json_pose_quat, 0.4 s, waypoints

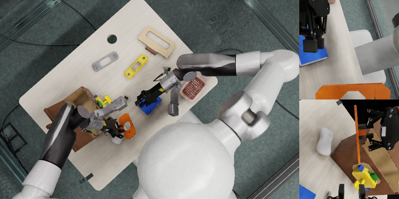R 254 -33 165, 11 89 -44, 60 30 74, 22. L 230 104 167, -51 -29 -81, -86 26 44, 14. Camera 182 -22 1421, 5 -4 -100, -67 -74 0
{"right": {"position": [0.254, -0.033, 0.165], "rotation": [0.123, -0.297, -0.795, -0.514], "gripper": 0.022}, "left": {"position": [0.230, 0.104, 0.167], "rotation": [0.301, 0.606, -0.735, -0.054], "gripper": 0.014}}

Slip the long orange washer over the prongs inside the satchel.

{"right": {"position": [0.254, -0.035, 0.165], "rotation": [0.122, -0.296, -0.796, -0.513]}, "left": {"position": [0.236, 0.084, 0.158], "rotation": [0.333, 0.582, -0.739, -0.062], "gripper": 0.000}}
